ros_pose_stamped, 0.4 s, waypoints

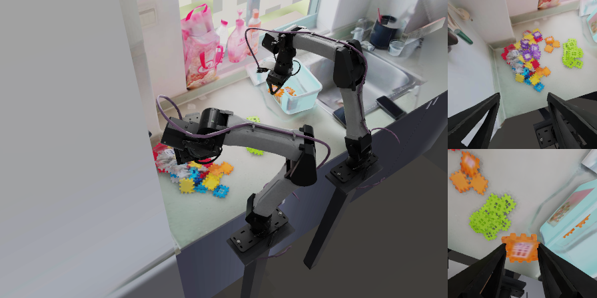R 401 -166 167, 6 9 -99, 40 -92 -6, 47. L 219 328 297, 58 -18 -79, -30 -95 0, 72. Camera -376 655 1093, 52 -38 -76, -58 -81 1
right_pose: {position: {x: 0.4010, y: -0.1663, z: 0.1675}, orientation: {x: -0.978, y: -0.201, z: -0.040, w: 0.037}}
right_gripper: {position: 0.0470}
left_pose: {position: {x: 0.2189, y: 0.3277, z: 0.2970}, orientation: {x: 0.936, y: -0.145, z: 0.318, w: 0.048}}
left_gripper: {position: 0.0717}

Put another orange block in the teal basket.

right_pose: {position: {x: 0.4243, y: -0.2858, z: 0.1858}, orientation: {x: -0.997, y: 0.042, z: -0.065, w: 0.000}}
right_gripper: {position: 0.0028}
left_pose: {position: {x: 0.2187, y: 0.3276, z: 0.2969}, orientation: {x: 0.936, y: -0.146, z: 0.318, w: 0.049}}
left_gripper: {position: 0.0716}
